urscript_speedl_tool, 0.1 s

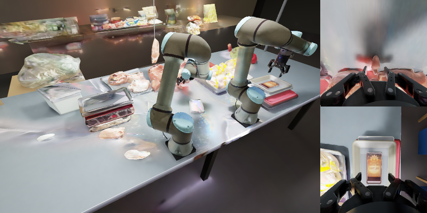R 926 598 1158, -1 100 0, 41 0 -91, 88. L 194 759 1295, -21 91 36, -87 0 -50, 60. Camera 813, 0 63 78, 100 0 0

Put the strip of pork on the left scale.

speedl(in_tool([0.000, 0.000, 0.000, 0.00, 0.00, 0.00]), a=5) # right
rq_move(0) # right
speedl(in_tool([0.000, 0.000, 0.000, 0.00, 0.00, 0.00]), a=5) # left
rq_move(82) # left
